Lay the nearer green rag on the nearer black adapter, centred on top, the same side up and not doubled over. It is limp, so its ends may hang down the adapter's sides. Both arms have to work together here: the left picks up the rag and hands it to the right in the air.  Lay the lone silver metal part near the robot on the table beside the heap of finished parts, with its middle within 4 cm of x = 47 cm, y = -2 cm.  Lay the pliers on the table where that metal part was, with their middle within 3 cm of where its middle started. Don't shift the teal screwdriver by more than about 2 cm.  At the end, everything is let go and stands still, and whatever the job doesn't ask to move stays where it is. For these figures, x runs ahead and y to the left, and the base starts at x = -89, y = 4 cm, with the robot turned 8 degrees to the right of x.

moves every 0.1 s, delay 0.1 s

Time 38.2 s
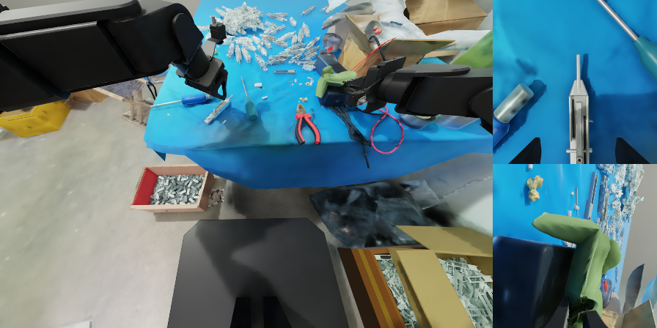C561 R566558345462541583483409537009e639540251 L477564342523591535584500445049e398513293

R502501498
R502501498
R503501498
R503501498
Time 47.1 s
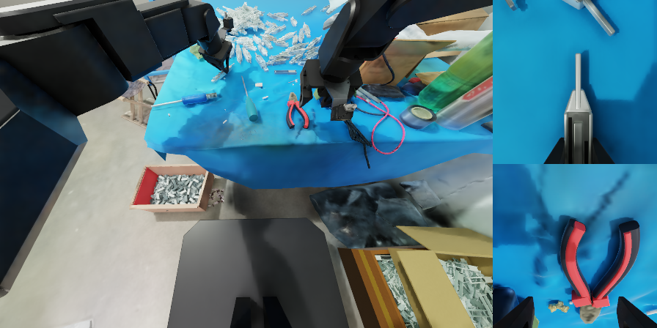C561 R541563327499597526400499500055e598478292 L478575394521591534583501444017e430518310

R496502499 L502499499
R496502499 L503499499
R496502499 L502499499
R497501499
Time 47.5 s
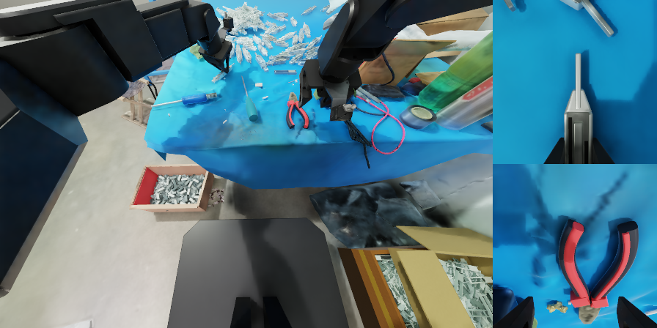C561 R540563327499597526400499499055e598478293 L478575394522591534583501445017e430518310

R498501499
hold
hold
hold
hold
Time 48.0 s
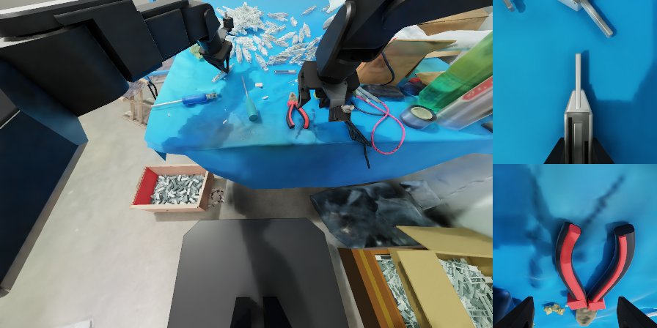C561 R540563327499597525400500499055e597478293 L478575394522591534583500445017e430518310

hold
R499501505 L499500500500500500516
R498502509500501499500 L499500500500500500516
R496503521 L499500501500500500525
R494506528500502500500 L499497501500500500513
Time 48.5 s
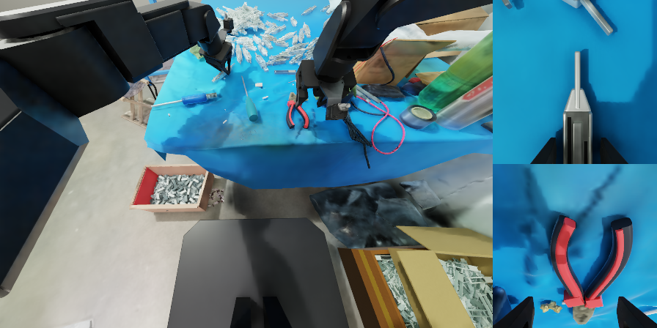C561 R538564330499597525400500498055e595479295 L478575394522591534583500444035e430518310

R496508531500504500500 L500494501500500500507
R498510529500504499500 L500491501
R499513521 L499476500
R501516514e499519510 L498462498
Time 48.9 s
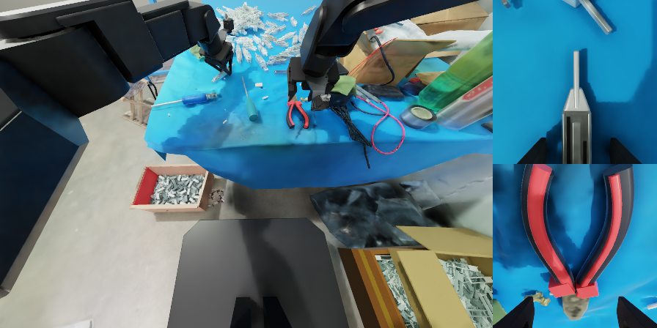C561 R535568341500597525400500502055e590481299 L478575393522592532583499445041e430517310

R503512506e505518507 L499462501
R500511501 L492456500504500499500
R501506504 L486458495
R502504505 L486464495
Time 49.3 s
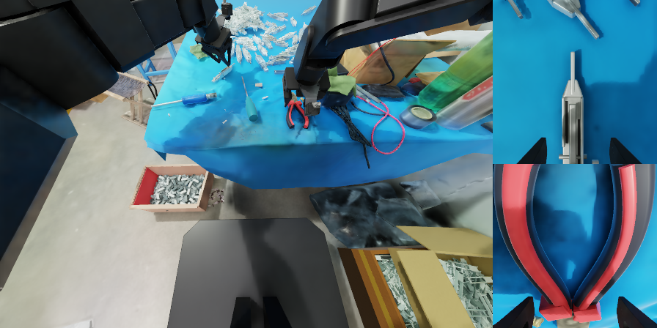C561 R535573342502597524400501501055e589486301 L477565391522592532583499445041e426514308

R502504503 L481468493504499499500
R502501502 L475476486503499498500
R503500503 L468479482503499499500
R503500502e507506500 L465479483504498499500
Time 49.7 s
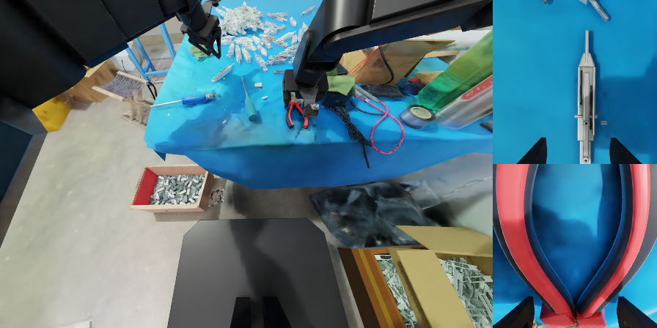C561 R536575342501597524400501502055e589488302 L467558387522591535585499448041e415511304

R503499502e507506500 L470478482504499499500
L470478481504499499500
R503497501 L481481488503500499500
R504497501 L480481488503500499500
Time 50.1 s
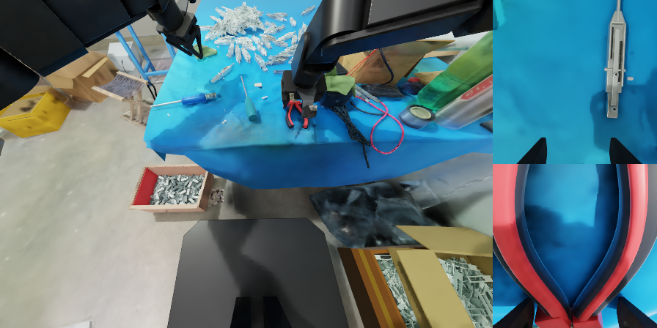C561 R535575343501597524400501501055e589489303 L455555380522590538587500450041e402511296

R503497501 L476481486503499499500
R502497501 L467479482504498499500
R501498501 L475481489503498499500
L479481488503500499500
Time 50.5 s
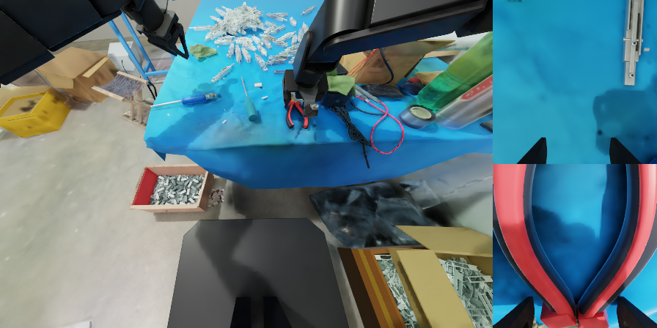C561 R536575343501597525400501502055e590490302 L445553375522589540588500453041e394510289

L478481485504500499500
L466479482504498499500
L474482488503498499500
L479481489503499499500
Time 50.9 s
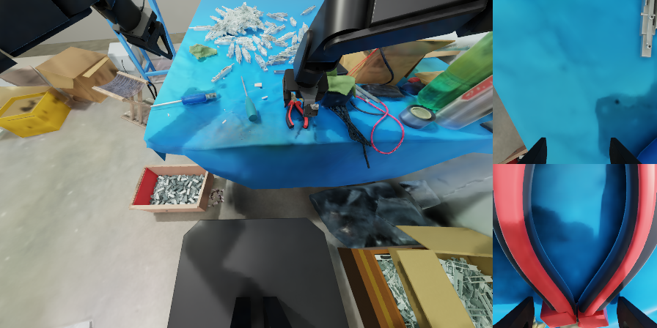C561 R536575343501597525400501502055e590490302 L435550370521588542589500455041e386510281

L478481485504500499500
L467479481504498499500
L474482488503497499500
L480483490503499499500
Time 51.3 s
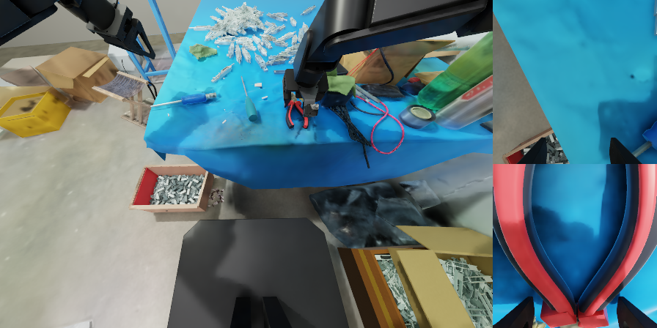C561 R536575343501597525400501502055e590490302 L425547364521587544590500457041e380509273

L484484488503500499500
L477483487503498499500
L479484489503498499500
L486484492503499499500
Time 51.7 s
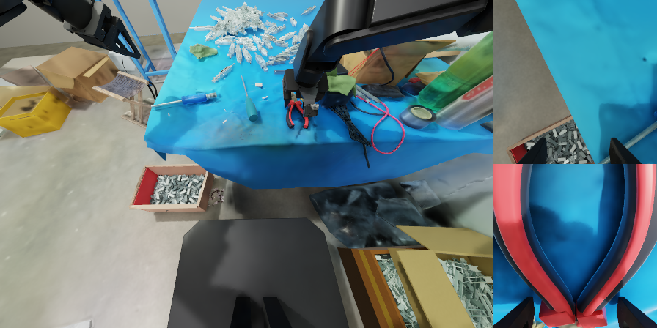C561 R536575343501597525400501502055e590490302 L419545360522587545591499458041e376509267

L491486494
L492486495
L492487496
L491487496503500500500
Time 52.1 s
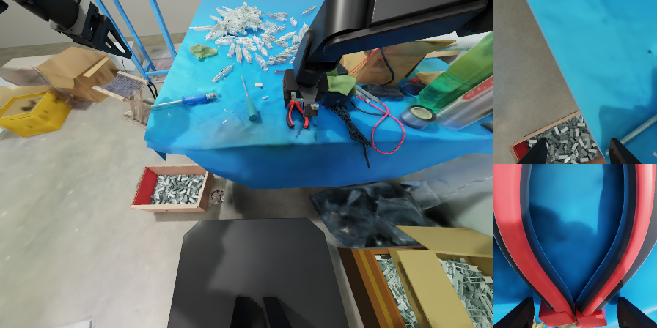C561 R536575343501597525400501502055e590490302 L417544358522586546591499458041e374509264

L491487496503499500500
Re503503500 L491487495
Re503504500 L492486495
R499501498 L494487497
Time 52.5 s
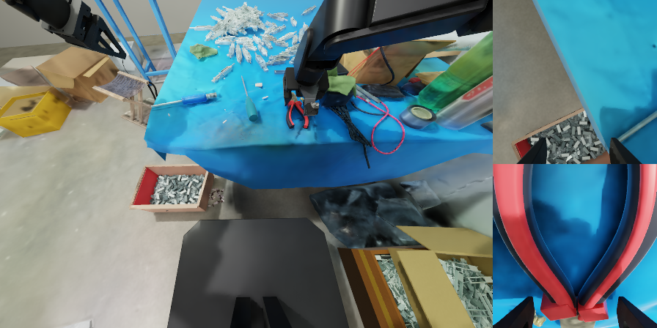C561 R536573344501596527400501502055e590490302 L414544356522586546591500458041e373509262

R500503497 L497488499
R501502498 L499489499
R500501498 L499489499
L499489499
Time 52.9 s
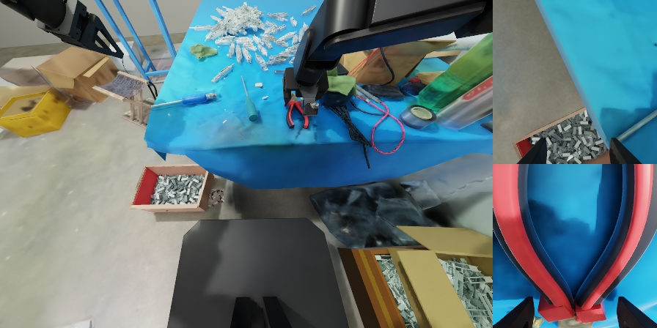C561 R536574343501597525400501502055e590490302 L413544356522586547591500458041e373509261

L499489499
L498492499
L499496499
L500498500
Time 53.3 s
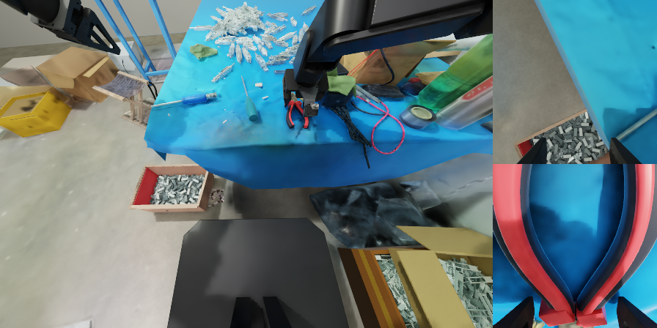C561 R536575343501597525400501502055e591491302 L413541356522585548591500458041e373508261

hold
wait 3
R500499500500500500460
R500499501500500500460
R500499501500500500460
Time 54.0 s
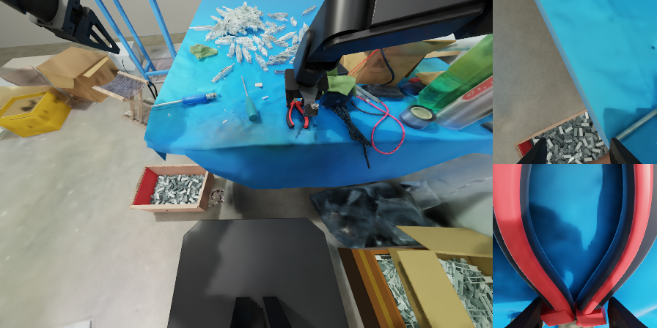C561 R536574343501597525400501502040e591491302 L413541356522585548591500458042e373508260

R500499501500500500461
R500500501500500500461
R500499501500500500461
R500493501
R500487500
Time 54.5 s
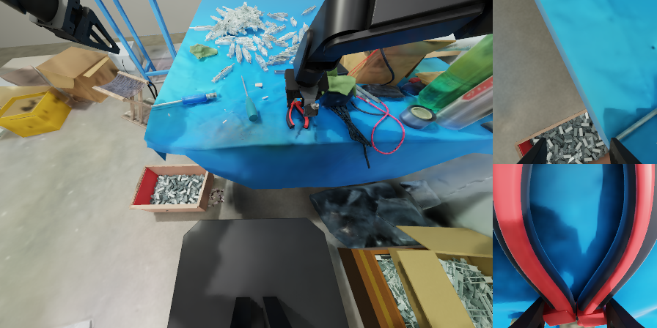C561 R536574343501597525400501502040e591489302 L413541356522585548591500458042e373508260

R499472500
R500457503
R490453505503501500490
R481460503503502500490
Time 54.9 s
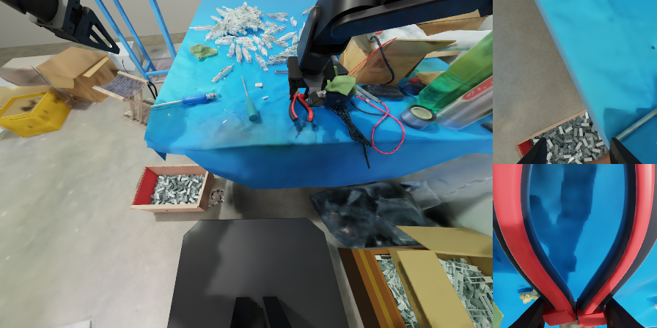C561 R536563343502597524400501504040e589484300 L413541356522585548591500458042e373508261

R466476501502501501490
R456482503502501501490
R458487504
R460492503500502501490
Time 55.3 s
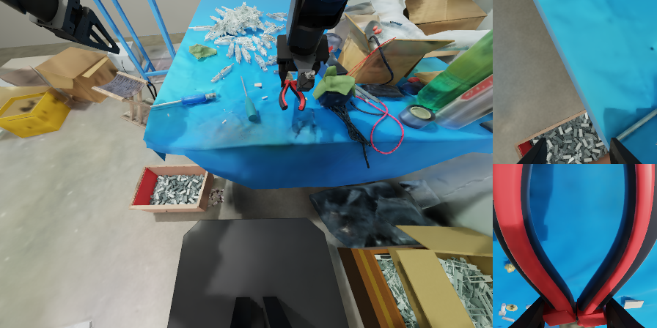C561 R523557343502597525400501505040e581481302 L413541356522585548591500458042e373508260

R461495502500503501490e462495508
R457495503501502501490e459493507
R459492504502502499490
R461489505501504500490
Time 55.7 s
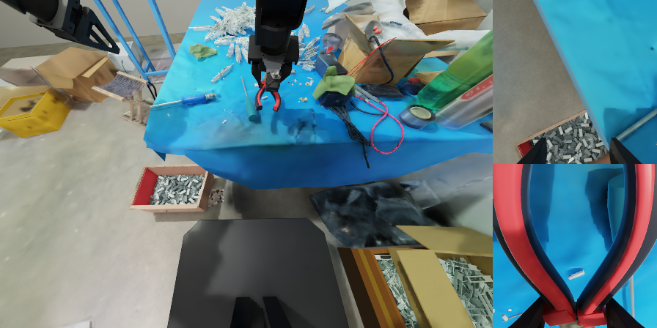C561 R510557342504597524400502509040e567481305 L413541356522585548591500458042e373508260

R459490504501503502490
R457494502500503501490e455490498
R457497500499503501490e451487495
R464492506503503498490
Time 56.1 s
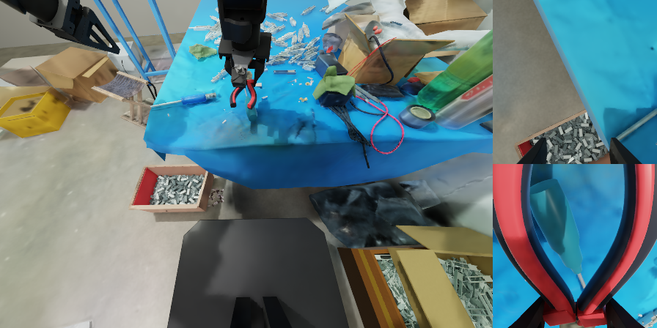C561 R495557341504598522401501513040e554481306 L413541356522585548591500458042e373508260

R467495508503504500490
R468505505502503501490
R472519500e469507499
R481528497e475508500
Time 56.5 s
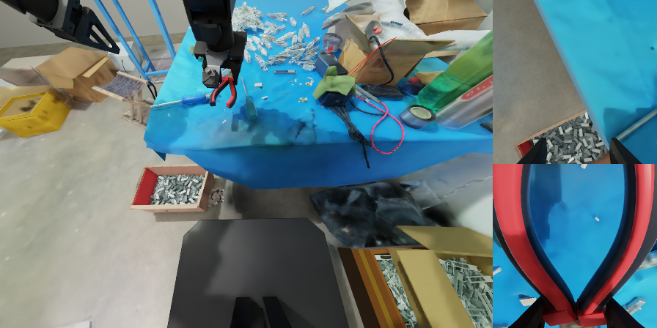C561 R482559342501597524401497516040e541482305 L413541356522585548591500458042e373508260

R495519503501501497490
R496515504
R495514502
R492515498
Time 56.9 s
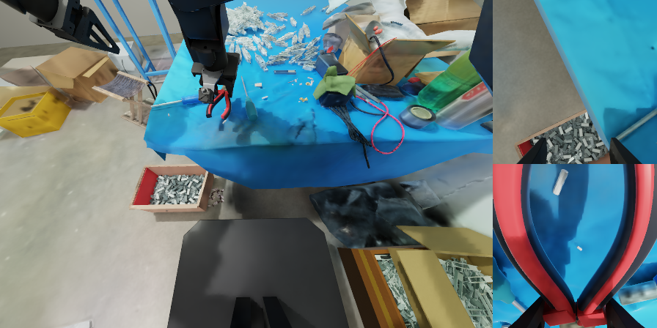C561 R482567344504597525402500517040e536485306 L413541356522585548591500458042e373508260

R492513497e487501498
R493508498e487497496
R498504502
R497500504
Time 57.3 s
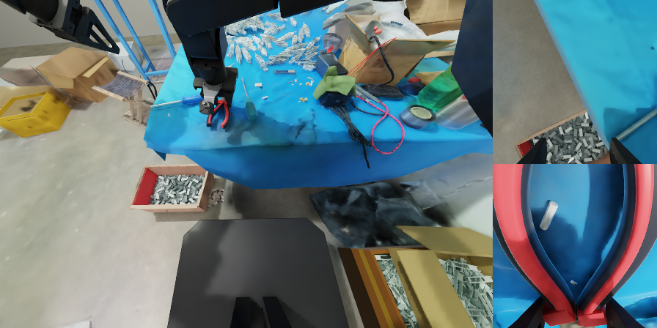C561 R480573342504597523401501517040e534488306 L413541356522585548591500458042e373508260

R496502502
R495505500
R495504499
R495504499
